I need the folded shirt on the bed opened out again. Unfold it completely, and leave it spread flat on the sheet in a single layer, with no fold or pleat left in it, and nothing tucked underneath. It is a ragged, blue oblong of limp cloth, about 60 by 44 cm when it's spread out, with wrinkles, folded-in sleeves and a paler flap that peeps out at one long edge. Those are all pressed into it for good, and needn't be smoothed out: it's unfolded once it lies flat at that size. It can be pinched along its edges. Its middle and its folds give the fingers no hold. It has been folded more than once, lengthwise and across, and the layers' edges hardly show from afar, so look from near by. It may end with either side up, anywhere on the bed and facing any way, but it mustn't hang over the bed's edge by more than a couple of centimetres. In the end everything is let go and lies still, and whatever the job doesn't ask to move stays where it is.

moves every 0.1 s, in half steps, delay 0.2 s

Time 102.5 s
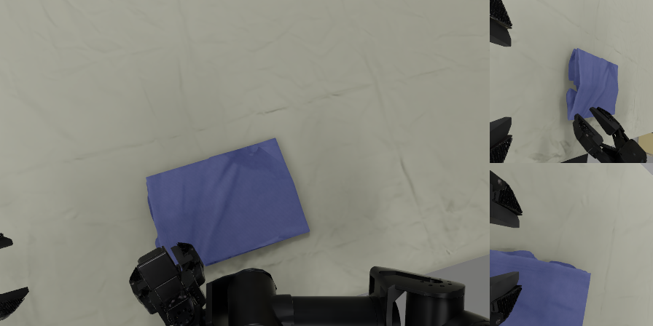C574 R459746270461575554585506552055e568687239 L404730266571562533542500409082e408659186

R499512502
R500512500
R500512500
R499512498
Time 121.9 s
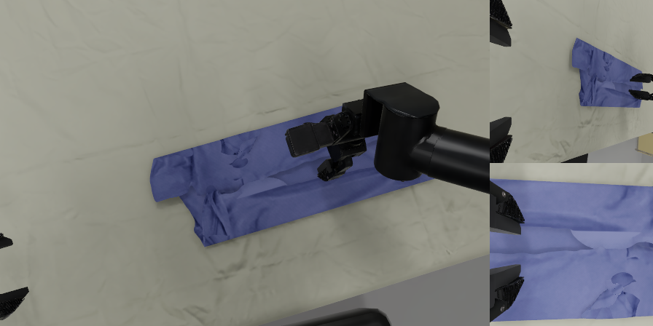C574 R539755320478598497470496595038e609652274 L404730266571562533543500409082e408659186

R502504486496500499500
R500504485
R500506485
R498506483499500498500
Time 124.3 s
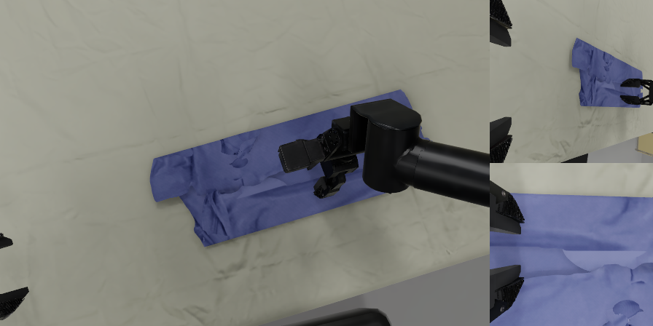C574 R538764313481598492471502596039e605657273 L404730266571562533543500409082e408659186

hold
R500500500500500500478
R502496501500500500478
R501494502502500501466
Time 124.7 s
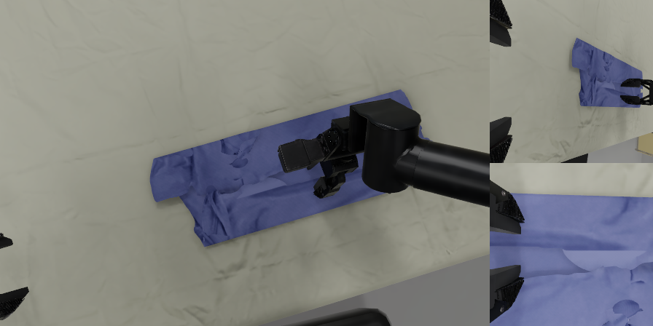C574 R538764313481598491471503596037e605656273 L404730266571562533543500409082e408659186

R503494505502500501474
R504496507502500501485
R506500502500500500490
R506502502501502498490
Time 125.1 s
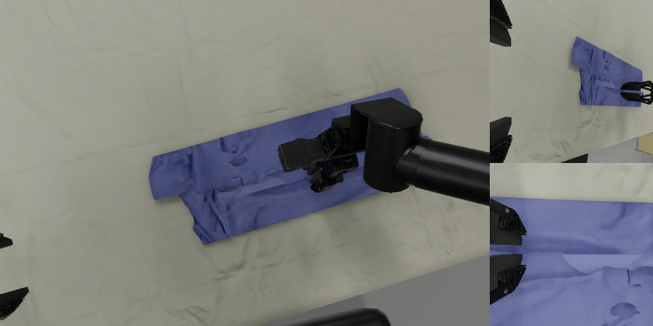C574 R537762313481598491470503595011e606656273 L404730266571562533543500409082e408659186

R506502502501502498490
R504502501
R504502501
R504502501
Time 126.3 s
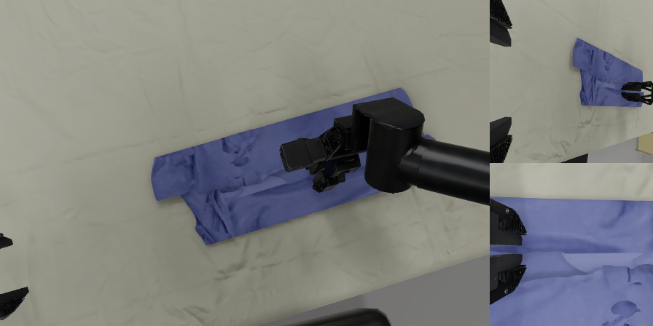C574 R539761313482598492471503596010e608655273 L404730266571562533543500409082e408659186

R494440467509498505500
R495444457509496506500
R498458446509496506500
R500470440511498507500
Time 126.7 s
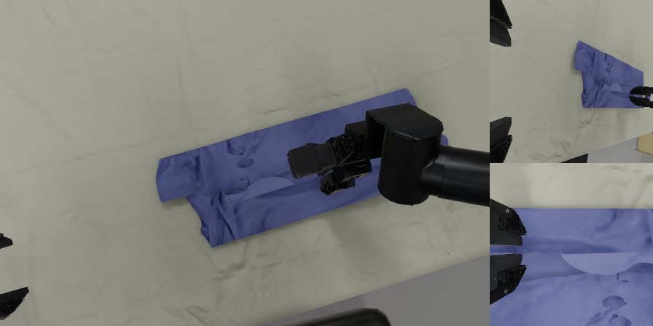C574 R542751309481598498472497596010e616651271 L404730266571562533543500409082e408659186

R502484432512496508500
R505492429514496508500
R506496425516496509500
R506498425516496509500e540516451
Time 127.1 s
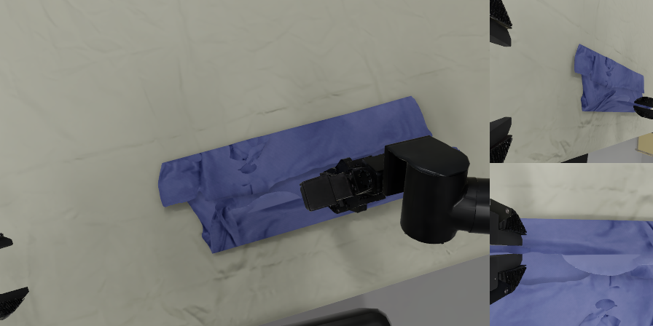C574 R544747300478597508472486595010e625650265 L404730266571562533543500409082e408659186

R505504422514496508500e534518451
R505510421511498507500
R509522415507498506500
R508528417503496505500
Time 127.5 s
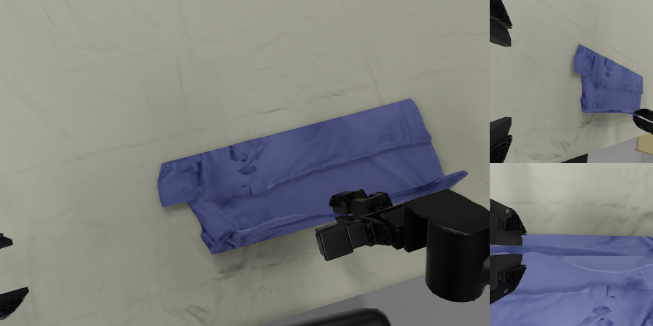C574 R547746290473593524473469591010e633652256 L404730266571562533543500409082e408659186

R504526433
R503530443496498501500
R501528457501498502500
R502530455
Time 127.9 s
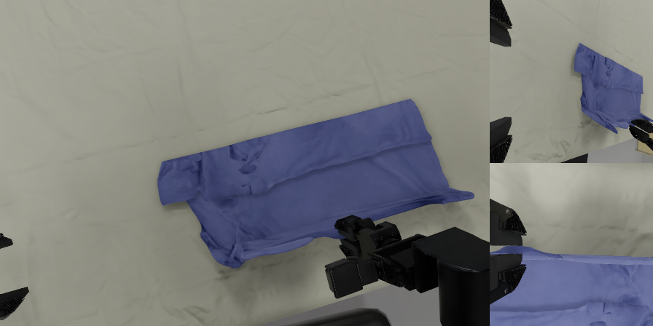C574 R550749280471591529473463589010e637653251 L404730266571562533543500409082e408659186

R500500500500500500500
R500500500500500500500
R497502495
R495506486
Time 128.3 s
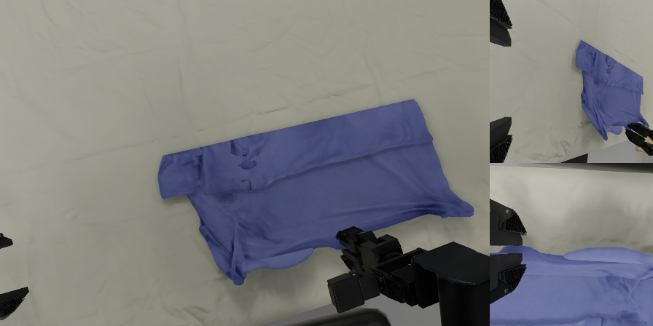C574 R551752277471591530473462588009e637655249 L404730266571562533543500409082e408659186

R494500492
R494500492
R494500492
R493500494
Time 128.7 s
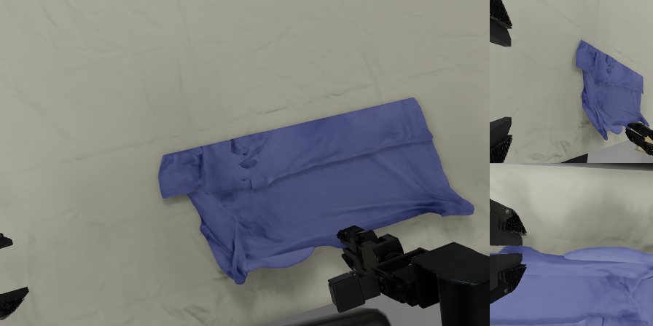C574 R551753276471591531473461588009e637655249 L404730266571562533543500409082e408659186

R495498496
hold
hold
hold
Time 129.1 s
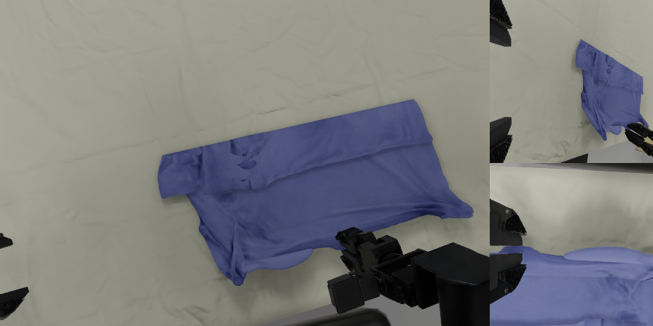C574 R550753275470591530473462588009e637655249 L404730266571562533543500409082e408659186

hold
R499498502500500500524
R499498502500500500524
R500484508500500500531
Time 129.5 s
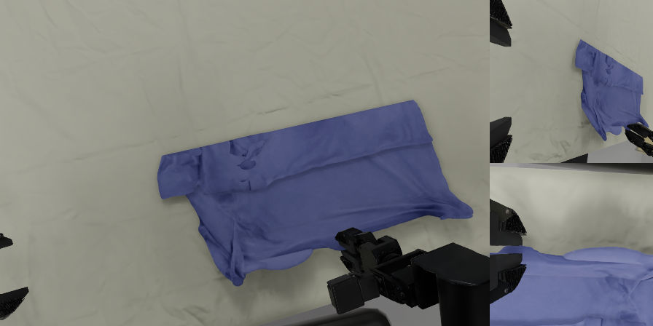C574 R550753275470591529473462589011e637655249 L404730266571562533543500409082e408659186

R499472512498502499520
R491464535492502498512
R482464557488502497505
R479460577492504498500
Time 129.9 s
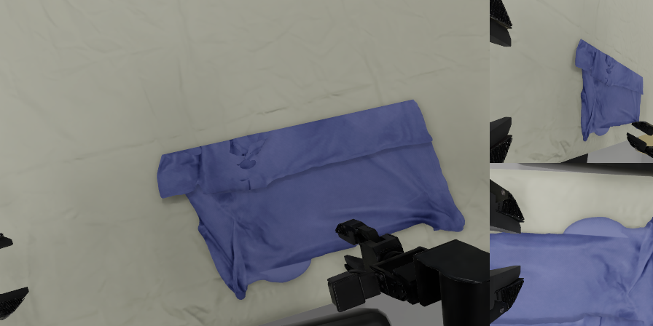C574 R550749276471593524472468591044e636653251 L404730266571562533543500409082e408659186

R478474579492504498500
R476488581492504498500
R478494581492504498500
R488496553
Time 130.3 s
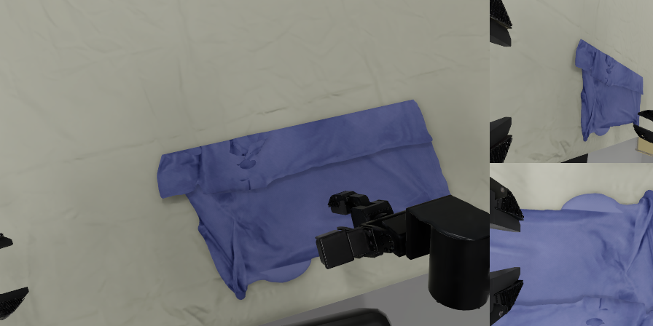C574 R546744288473595518473475593045e633652257 L404730266571562533543500409082e408659186

R490504553496502499500
R482514557490502497500
R481514578491504495500
R490506551494504498500
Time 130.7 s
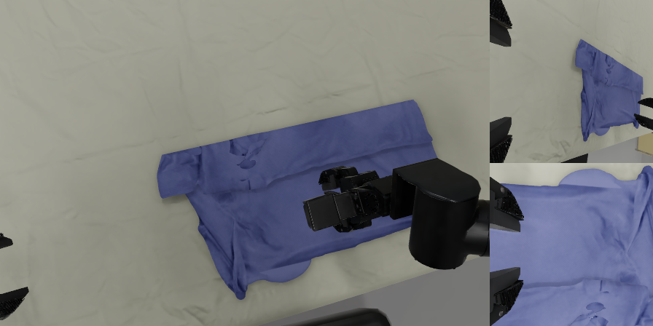C574 R542745298474596513474480594045e627652263 L404730266571562533543500409082e408659186

R494514544494504498500e475514510
R489526541490502497500e466518511
R488528542492504498500
R496522538494504498500
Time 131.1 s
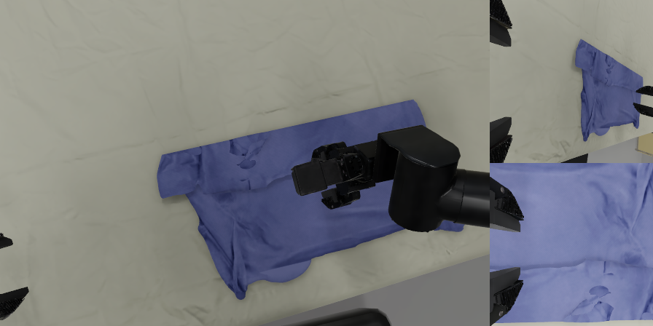C574 R539748308476597507475486596045e620654267 L404730266571562533543500409082e408659186

R496516530494502498500
R499508520
R499512512
R500516506497502497500
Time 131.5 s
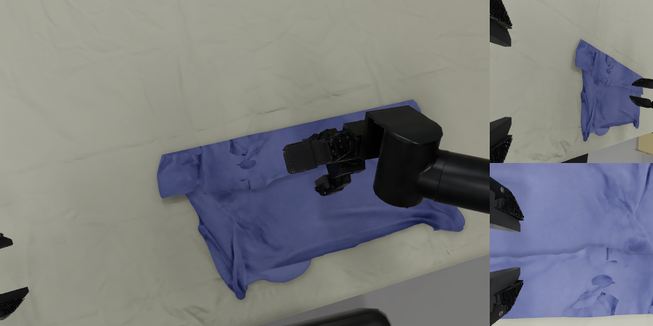C574 R537752315477597503476491597045e614656270 L404730266571562533543500409082e408659186

R501516504
R500514506496500499500
R500514506
R500514506496502499500
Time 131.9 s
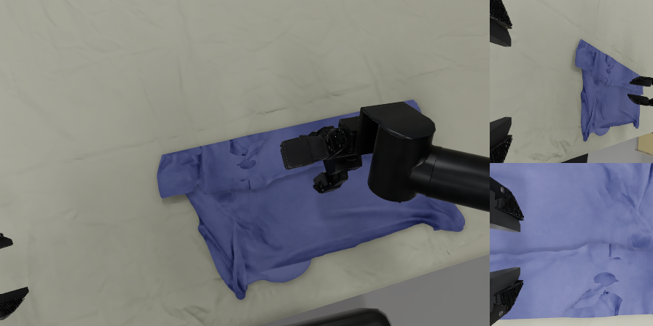C574 R536755316477597501476493597045e611657271 L404730266571562533543500409082e408659186

R501512504
R499506502
hold
hold
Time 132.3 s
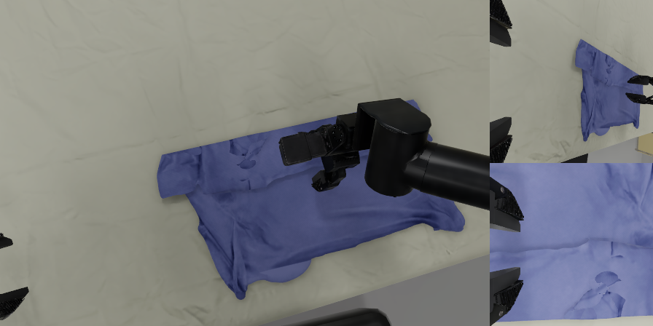C574 R536757317478597500477495597045e609657271 L404730266571562533543500409082e408659186

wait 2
R503506503
R505510505
R504512507501502498500
R503510505
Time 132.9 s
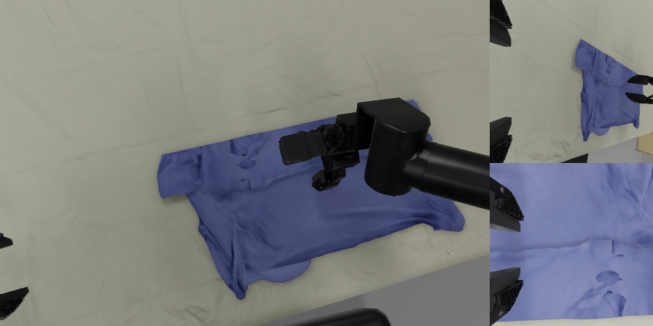C574 R536757317478598500477495597045e609657271 L404730266571562533543500409082e408659186

R501510502
R502514501
R500514500
R500514500
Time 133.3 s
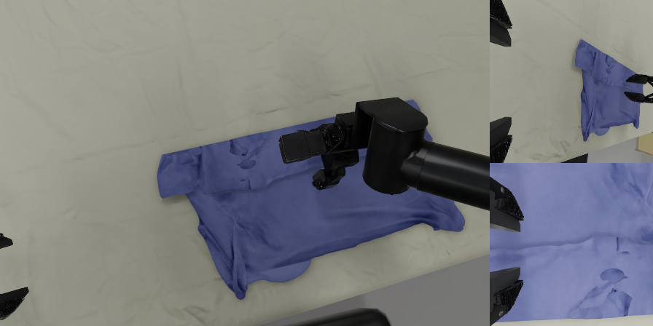C574 R537759318479598500478495597045e608658271 L404730266571562533543500409082e408659186

R500514500
R501514498
R502514501
R500514500
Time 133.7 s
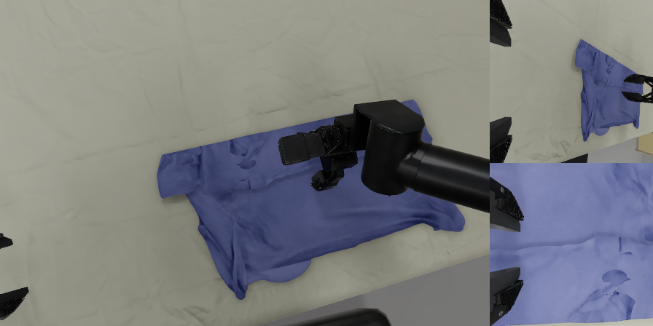C574 R537762318479598500478495597045e606659271 L404730266571562533543500409082e408659186

R500512500
R500500500
R500500500
hold
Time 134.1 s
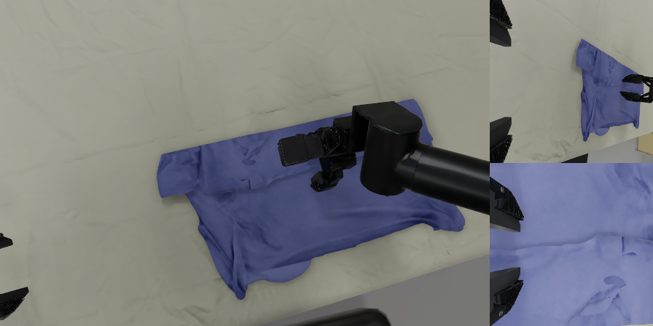C574 R537764318479598500478495597045e606660271 L404730266571562533543500409082e408659186

hold
R500498500500500500472
R502496501500500500472
R502494499500500500461
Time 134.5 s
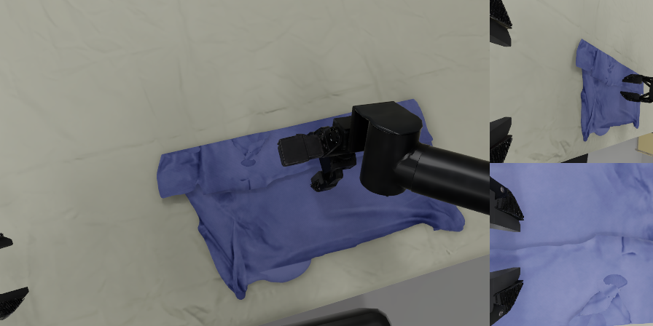C574 R537764319479598500478495597042e606660271 L404730266571562533543500409082e408659186

R506496493498500499474
R504500493498500499486
R505500497498500499492
R505502497498500499492
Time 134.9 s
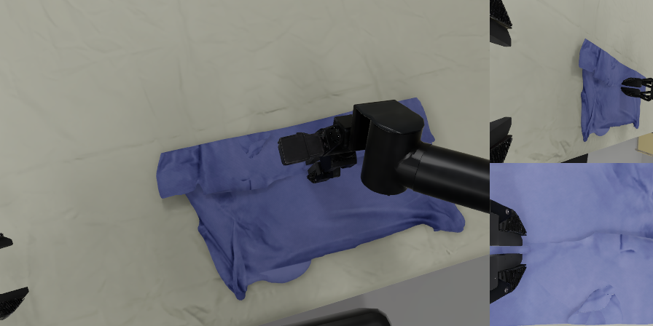C574 R536762319478598500477495597009e606659271 L404730266571562533543500409082e408659186

R502502499500500500492
hold
hold
hold
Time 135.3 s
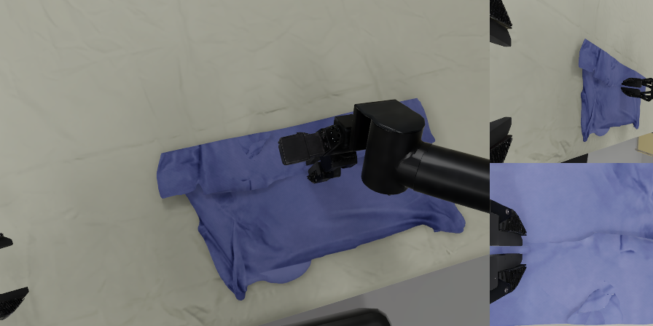C574 R537762319478598500477495597009e607659271 L404730266571562533543500409082e408659186

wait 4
R503480497500500500504
R502460492
R495434503
R489418511
R484416535
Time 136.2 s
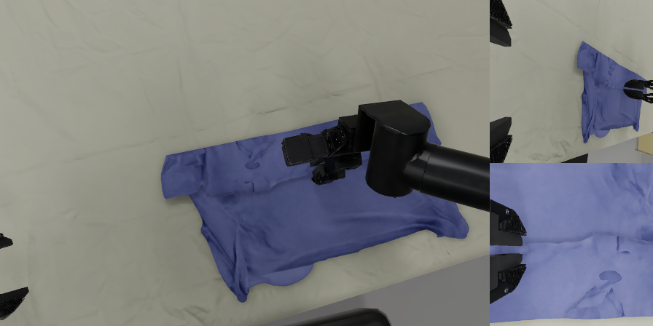C574 R538758317479598499478496597009e609657271 L404730266571562533543500409082e408659186

R480424551
R478438566
R478450573
R486468552
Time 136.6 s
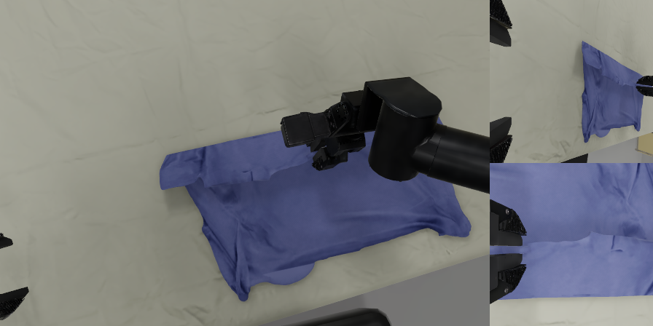C574 R536744323479598499477496597009e609652274 L404730266571562533543500409082e408659186

R485482556
R482492568504500501500
R485492556e462504508
R489494549504502501500e467506506
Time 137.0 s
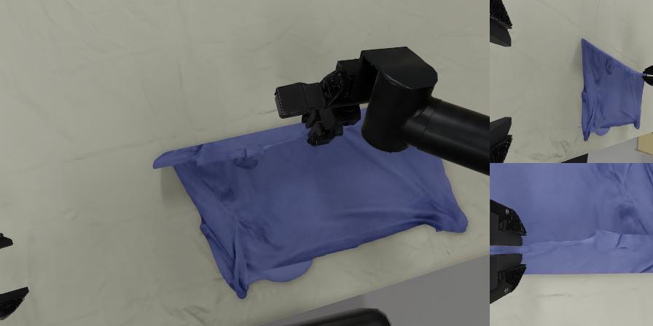C574 R533740334478598500477495597009e603649278 L404730266571562533543500409082e408659186

R489500549504502501500
R489500549506500502500
R493502533
R496506524502500501500
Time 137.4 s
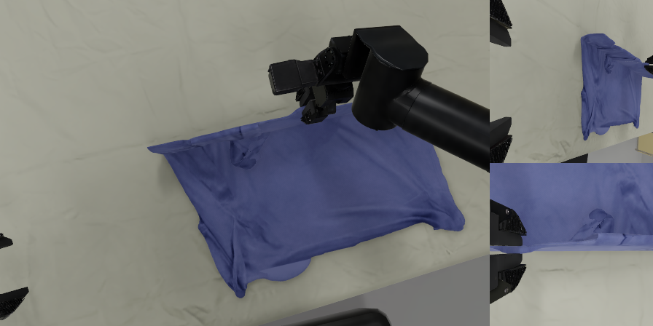C574 R531738344478597503477492597009e596650280 L404730266571562533543500409082e408659186

R497508520502500501500
R496508515
R497508512502500501500
R497510510
